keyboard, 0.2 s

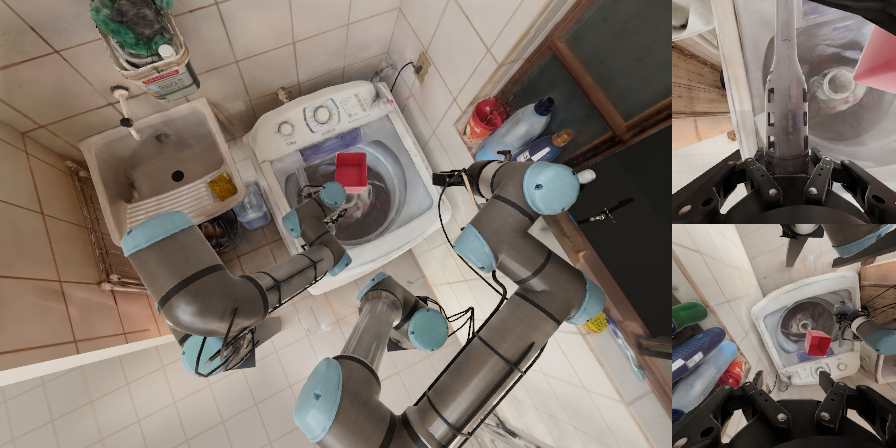R 322 681 303, -5 89 46, -99 0 -12, 88. L -7 1114 272, -13 99 -7, 94 14 31, 78. Camera 993, 5 97 25, 100 -5 0

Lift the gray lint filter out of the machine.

L> a1 f1 s2 z10
